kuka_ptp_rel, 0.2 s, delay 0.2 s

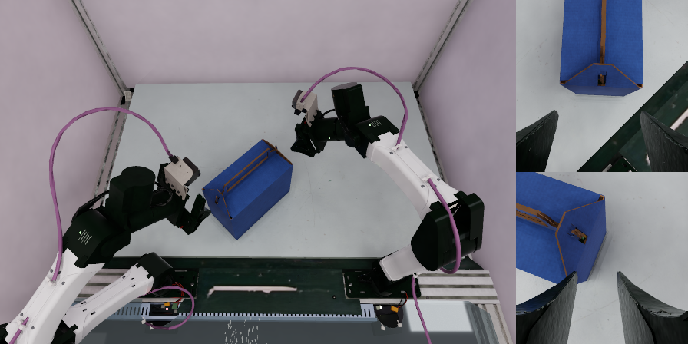R joints 22 87 76 -31 -36 -25, 335 -73 224, 33 78 -54, 91 -42 -4, 38. L joints -38 35 57 -54 6 4, 147 177 259, 60 -59 -54, -70 -71 0, 81. Camera -163 11 941, 49 3 -87, 0 -100 -3

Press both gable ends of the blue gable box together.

R: PTP_REL {A1 -1.11, A2 -0.57, A3 0.69, A4 -1.61, A5 -0.50, A6 -0.80}
R: GRIP(82.2)
L: PTP_REL {A1 0.95, A2 0.03, A3 0.12, A4 -0.22, A5 1.15, A6 0.69}
L: GRIP(82.2)
